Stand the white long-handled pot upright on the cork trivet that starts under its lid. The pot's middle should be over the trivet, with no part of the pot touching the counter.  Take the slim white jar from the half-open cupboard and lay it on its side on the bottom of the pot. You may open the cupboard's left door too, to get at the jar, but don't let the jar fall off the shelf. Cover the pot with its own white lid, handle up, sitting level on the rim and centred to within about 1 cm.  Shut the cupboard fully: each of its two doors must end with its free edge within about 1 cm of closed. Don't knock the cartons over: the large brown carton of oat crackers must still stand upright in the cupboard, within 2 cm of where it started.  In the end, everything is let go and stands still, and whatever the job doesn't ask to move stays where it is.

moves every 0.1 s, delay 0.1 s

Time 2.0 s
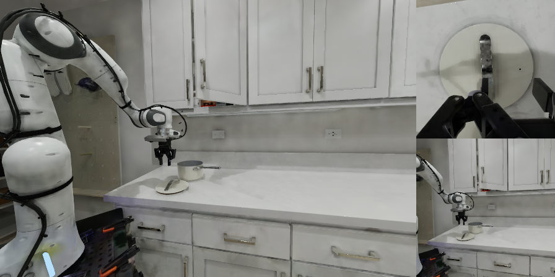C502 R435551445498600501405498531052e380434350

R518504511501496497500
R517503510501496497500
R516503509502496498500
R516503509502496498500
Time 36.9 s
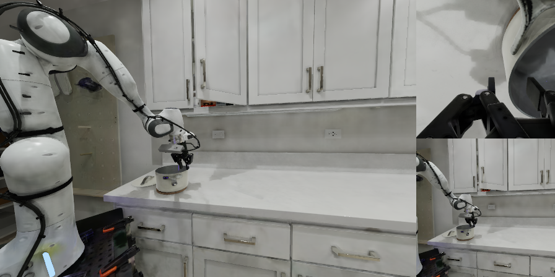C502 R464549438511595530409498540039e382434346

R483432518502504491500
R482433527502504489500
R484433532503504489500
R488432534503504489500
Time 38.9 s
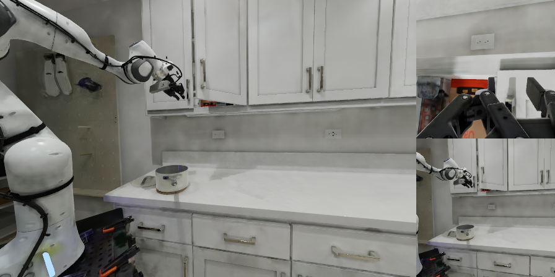C502 R457439467541548578411503546039e365436326

R514453545515493496500
R518477549510495497500
R520494550505496498500
R517500542503497498500
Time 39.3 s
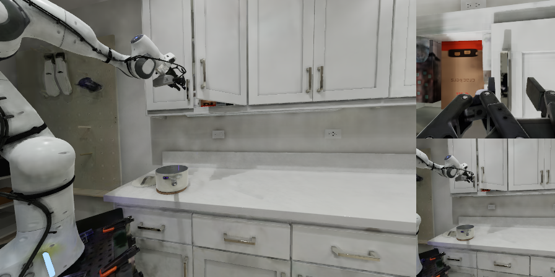C502 R459428474539537584409500542039e370435328

R515501537503498498500
R512501533503498498500
R511501530502498498500
R509502527502498498500
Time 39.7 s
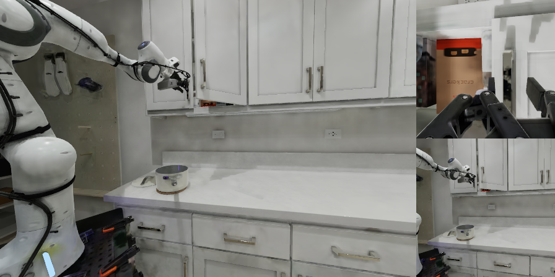C502 R462430481539536585409500542039e374434334

R509501525
R509501524
R508502524
R508502524
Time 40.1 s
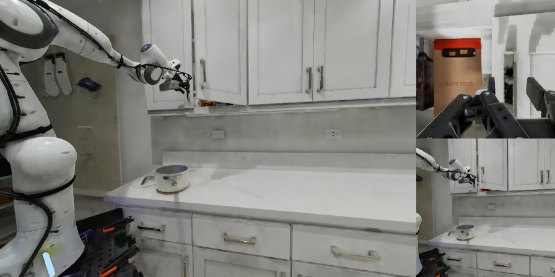C502 R463430483539536585409500542039e376434337

R508502524
R507501522
R506500519
R506500517
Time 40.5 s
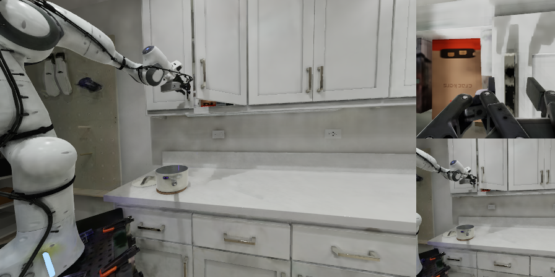C502 R464431486539536585409500542039e377433338

R505499516
R504500515
R504500515
R504501514
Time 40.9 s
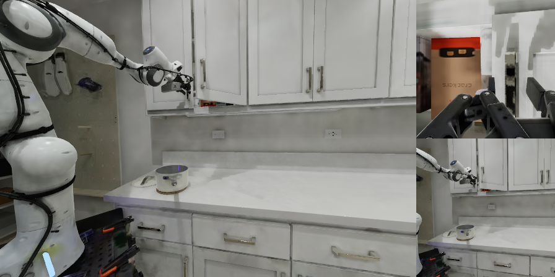C502 R465431487538535585409500541039e378433340

R504500510
R502499506
R501498501
R499498498
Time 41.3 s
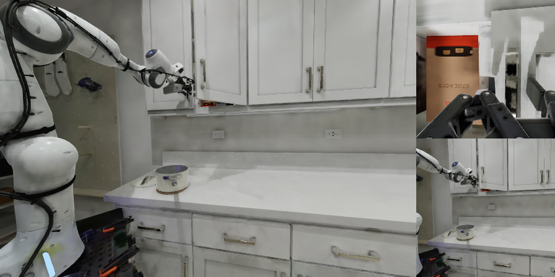C502 R466431490538534586409501540039e379433342

R499499497
R498500497
R498501497
R498501497
R498501497
R498501497
R498501498
R498502498
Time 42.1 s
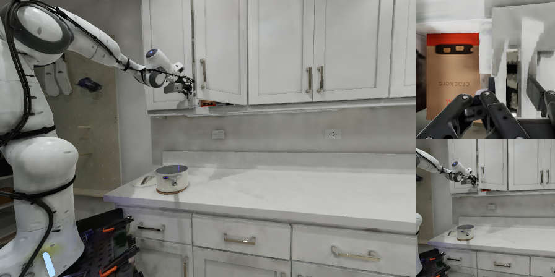C502 R466430490538534586409501540039e379433342

R498503498
R498503498
R498503498
R499502499
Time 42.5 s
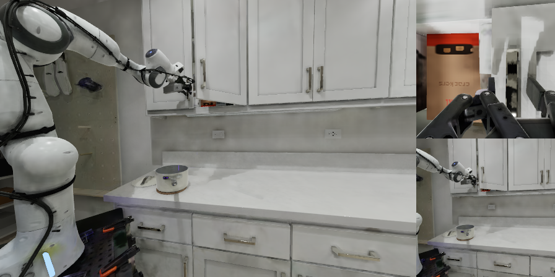C502 R466431490538534586409501540039e379433342

hold
hold
hold
hold
R500500500500500501461
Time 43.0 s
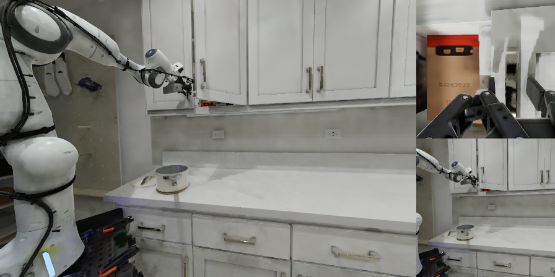C502 R466431489538534586409501540039e379433342

R500500500500500501461
R500500500500500501465
R500500500500500501475
R499500501500500501484
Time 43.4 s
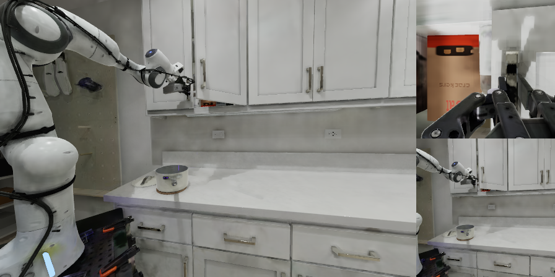C502 R466431489538534586409500541014e379433342

R498500501500500500487
R498500501500500500487
R498500501500500500487
R498500501
R498500501
R498500501
R498500501
R498500501
R498500501
R498500501
hold
R494500487500502501490
R489500473499504501490
R483500460499505501490
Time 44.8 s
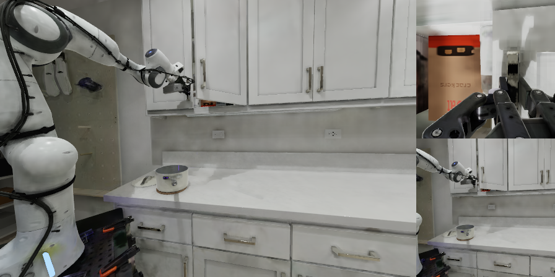C502 R466431488539534585409500542014e377433340

R479500450499506500490
R478500452499506500490
R475500451499506500490
R473499452499506500490
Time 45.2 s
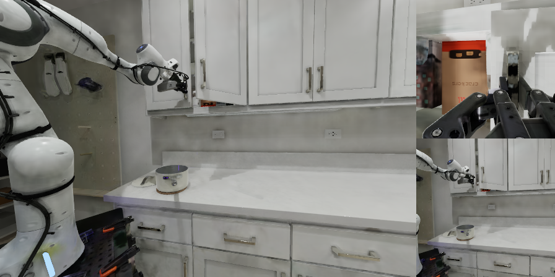C502 R461431476544535582412500547013e369435332

R471499452500506500490
R476499463500505500490
R474499464500505500490
R472499464500506500490
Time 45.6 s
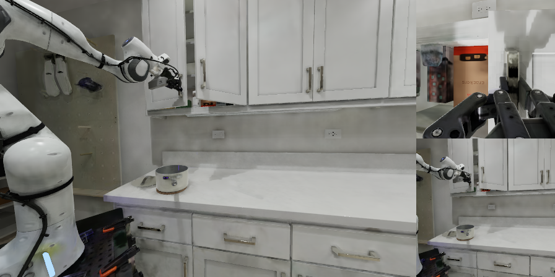C502 R455431464548536580414500552013e358439323

R469499461500506500490
R474499469500505500490
R470499469500505500490
R468499468500506500490
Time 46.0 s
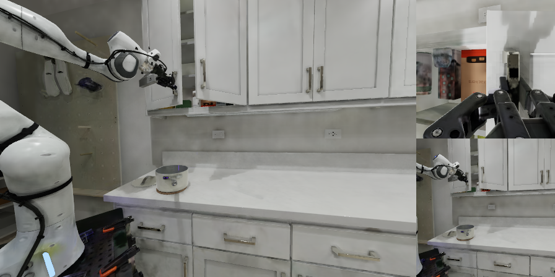C502 R448431455553537577417501556013e348444317

R464499466500506500490
R470498473500505500490
R467498473501505500490
R464498473501505500490
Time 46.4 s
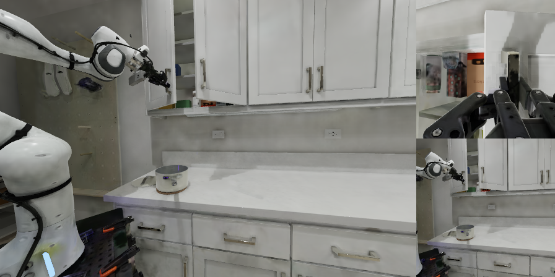C502 R440431446557537573421501561013e337452313

R461498471501506501490
R468498478501504501490
R465498478501505500490
R463498479501505500490
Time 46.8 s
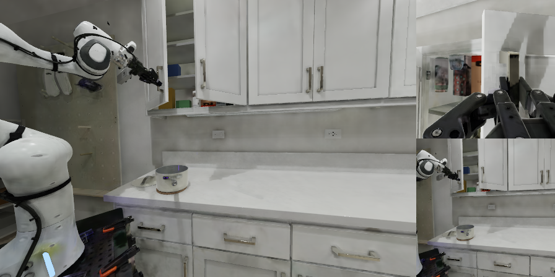C502 R430431439560538570424501565014e328461309

R459498477501506500490
R467498482501505500490
R464498483501505500490
R462498484501505500490
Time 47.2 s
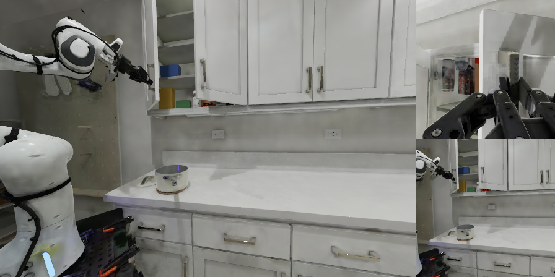C502 R420431433564538566428501569014e321470306

R457498483501505501490
R466498487501504501490
R463498489500504501490
R461498490500505501490
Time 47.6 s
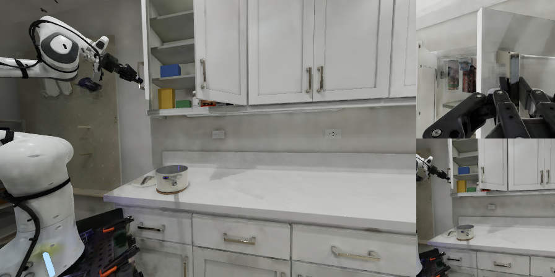C502 R409431428568538563432501573014e316479305

R457498489500506501490
R466498492500505501490
R464497494500505501490
R462497495499505501490
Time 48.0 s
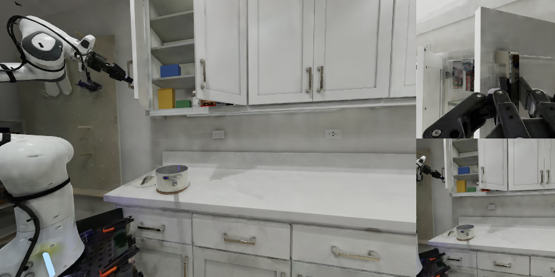C502 R398431425571538559436501577014e312487305

R457497495499506502490e496510500
R466497496499504501490e499504498
R463497498499504501490
R460497499499504502490
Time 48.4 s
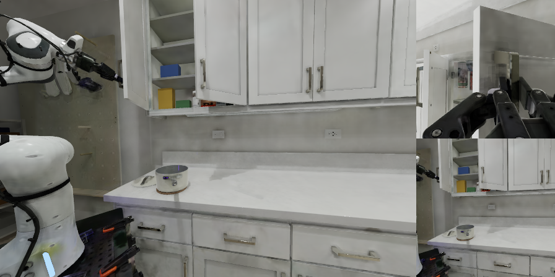C502 R387431424575538555441501581014e310491305

R454497500499505502490
R463497501499503502490e502495499
R463497503499504502490e502492501
R461497504499505502490
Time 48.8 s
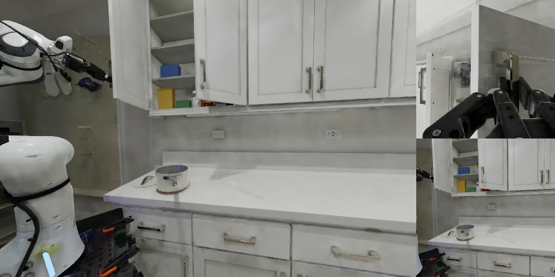C502 R375431424577538551445501583014e309493307

R458497505499505503490
R465497505498504503490
R469497505498503503490e504482505
R474497505498503504490e505479504
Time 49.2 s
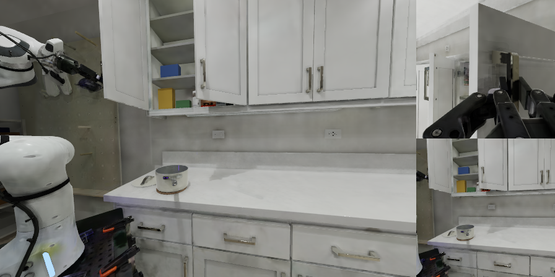C502 R364432425580537547449501586014e308493309

R476497505498502504490
R478497505498501504490
R481497504498501504490
R484497504498501504490
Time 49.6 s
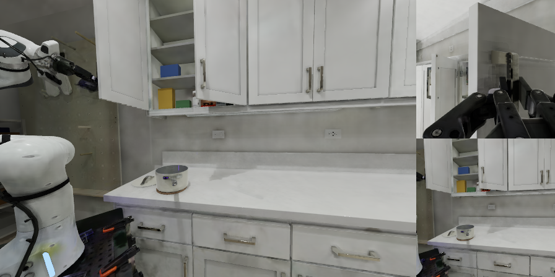C502 R358432427582537545452500588014e307491310

R486497503498501504490e507480501
R487497503498500504490e508479500
R487497503498500504490
R486497503498500504490
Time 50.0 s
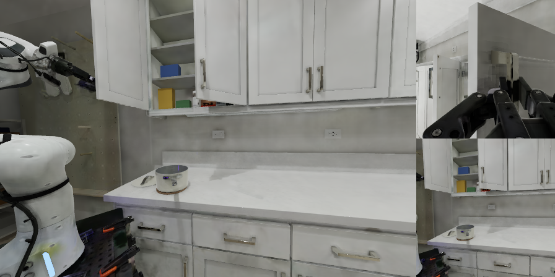C502 R355432428583537543454500589014e307490312

R489497502498499504490
R491497501498499504490
R494497500498499504490
R495497500498499503490
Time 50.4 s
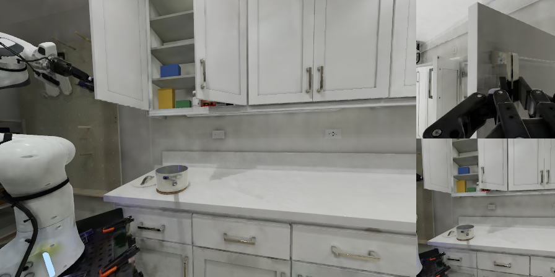C502 R353432428582538542454500589013e307489312

R496497499498499503490
R497497499498499503490
R497497499498499503490
R497497499498499503490
R497497499498499503490
R497497499498499503524
R497497499498499503524
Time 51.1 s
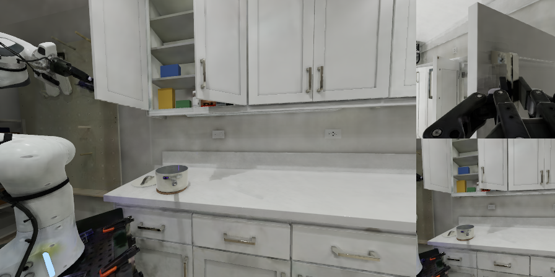C502 R353432428582538542454500589014e308489312

R497497499498499503523
R497492503500497502514
R498491504500497502505
R500493503
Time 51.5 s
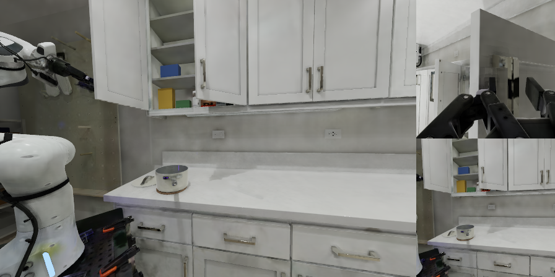C502 R352432428582540541454501589037e308487312

R502494502
R502496500
R501498499
hold
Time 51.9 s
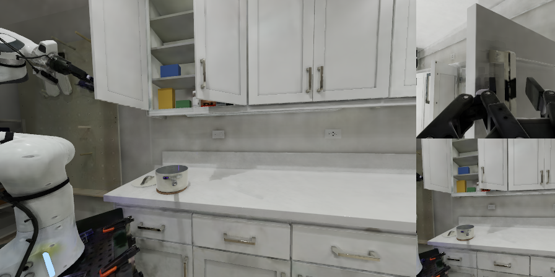C502 R352431428580542542453500588037e309485312

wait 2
R488494492
R476488486
R472487484
R471481476500498499500
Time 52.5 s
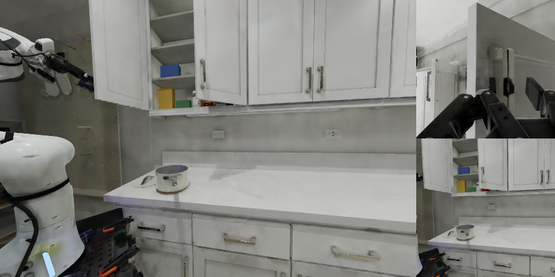C502 R347429426580541543453500588037e310484311

R474477470500495500500
R494479467499490501500
R513483466497485502500
R527489470495484502500
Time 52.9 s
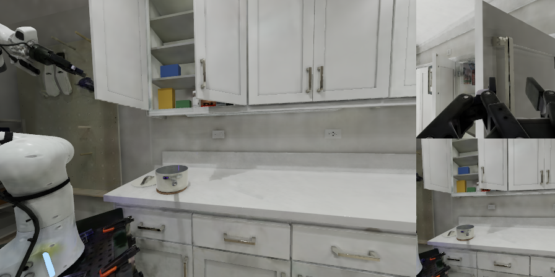C502 R343421417577541549447498585037e313484307

R535493474495481501500
R539495479496480500500
R537496482497481500500
R538497483497481499500
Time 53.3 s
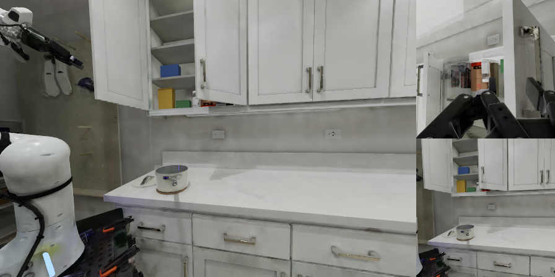C502 R353418408566545560434499575037e321482295

R540496483498480499500e538502461
R539496484498481498500e539502464
R542498489499482498500
R544499494500482498500
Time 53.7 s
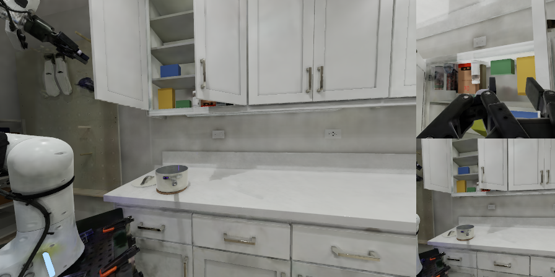C502 R365415402555547569422499562037e332481285

R546500498501483497500
R533501500501488497500
R532503507501490496500
R533504513502492496500
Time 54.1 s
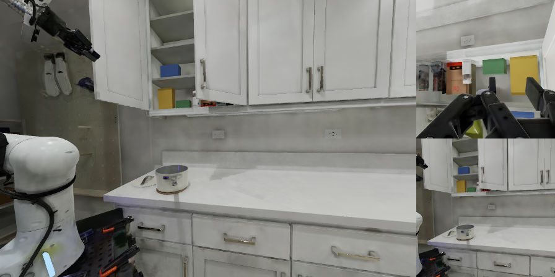C502 R377415402545547576414498552037e341480279

R541504517503492495500
R532504514503494496500
R531505519503495496500
R530506523504495496500
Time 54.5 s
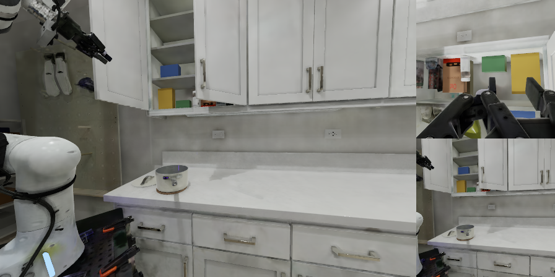C502 R387416406542545579412499548037e345479278

R535507527504496495500
R528506521503497496500
R528506524504497496500
R528505526504498496500
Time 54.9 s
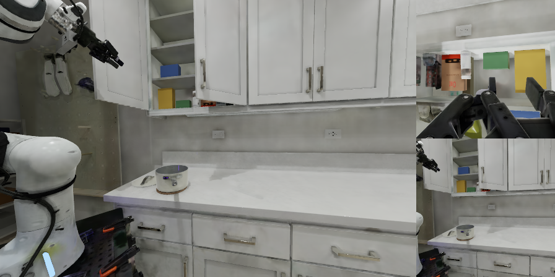C502 R396418413542542581412499547037e346477278

R533507530505498495500
R526506523504499496500
R528506524504499496500
R531505525504500496500
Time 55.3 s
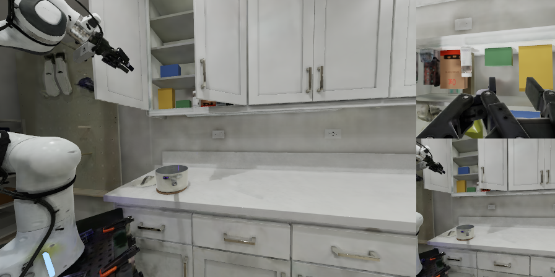C502 R403421422542538582411499546037e348473280

R536505529505500495500
R530504522504500496500
R532505523504501496500
R534504524505501495500
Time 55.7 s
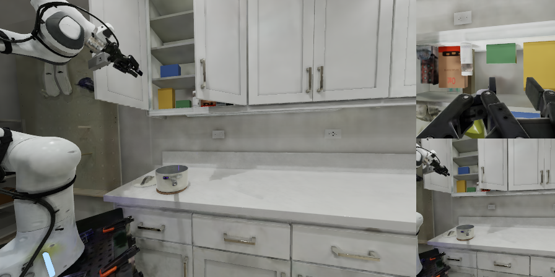C502 R410423430542535584411499546037e350467283

R539505527505502495500
R532505519504502496500
R534505521504502496500
R535503522505502495500
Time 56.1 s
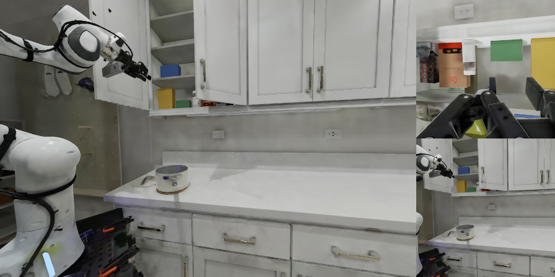C502 R418425438544531584411499546037e351461288

R539504526505502495500
R533504519504502495500
R534504520504502495500
R536503522504502495500
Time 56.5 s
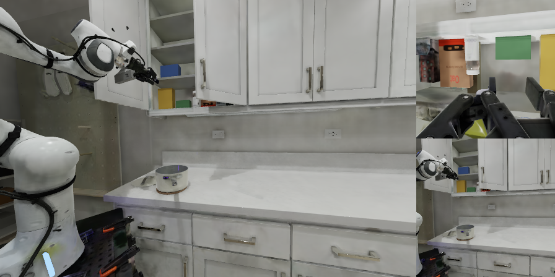C502 R426427447545527585412499547037e353454295

R540504525505502495500
R533502518504502496500
R535502520504502496500
R537500521505502495500
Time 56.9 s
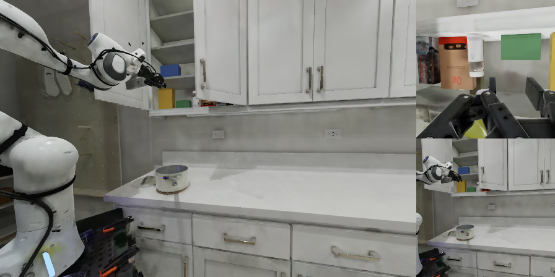C502 R434431455546523586412499548037e357447303

R541499524505502494500
R535497518504502495500
R536498521504502495500
R538496523505503495500
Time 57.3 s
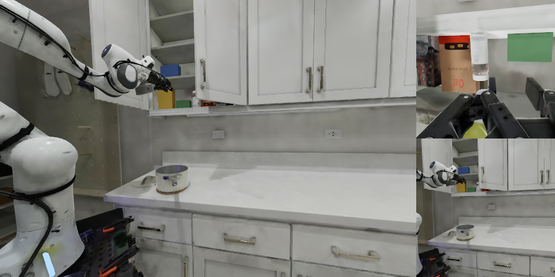C502 R442433462547519586412499548037e361442312

R540497524505503495500
R536496519504503495500
R533496517504502495500
R530493513504502495500
